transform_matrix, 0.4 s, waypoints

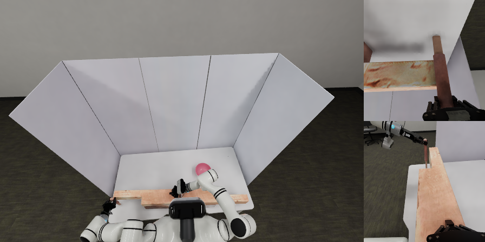R 281 93 157, 1 72 -70, 100 -2 0, 0. L 253 531 183, 90 -2 -44, 2 100 0, 30. Camera -77 34 1421, 66 -4 -75, -5 -100 1
right matrix: 0.016 1.000 0.015 0.281 0.696 -0.022 0.717 0.093 0.718 -0.002 -0.696 0.157; gripper: 0.000
left matrix: -0.438 0.023 0.899 0.253 0.008 1.000 -0.021 0.531 -0.899 -0.002 -0.438 0.183; gripper: 0.030

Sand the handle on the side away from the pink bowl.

right matrix: 0.015 1.000 0.019 0.281 0.701 -0.024 0.713 0.091 0.714 0.003 -0.701 0.156
left matrix: -0.444 0.026 0.895 0.239 0.013 1.000 -0.023 0.529 -0.896 0.002 -0.445 0.192; gripper: 0.000
